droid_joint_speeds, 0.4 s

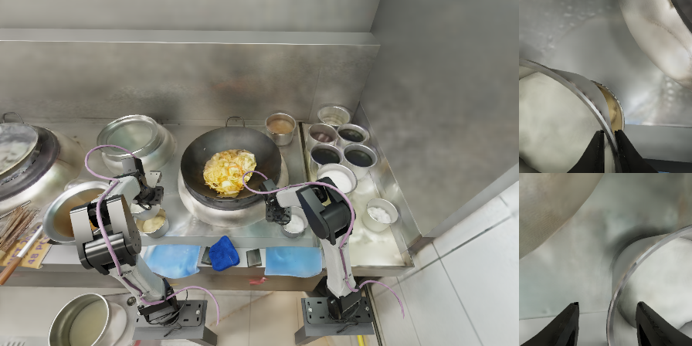R joints 28 120 67 -26 12 31, 359 -106 33, 25 -10 -96, -8 -99 9, 38. L joints 20 100 67 -34 2 20, 379 387 156, 38 9 -92, 0 -100 -10, 6. Camera -128 -9 917, 64 -2 -77, -2 -100 1

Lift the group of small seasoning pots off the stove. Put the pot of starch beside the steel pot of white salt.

[0.00, 0.04, -0.01, 0.04, 0.00, 0.00, 0.58, 0.00, 0.00, 0.00, 0.00, 0.00, 0.00, 1.00]
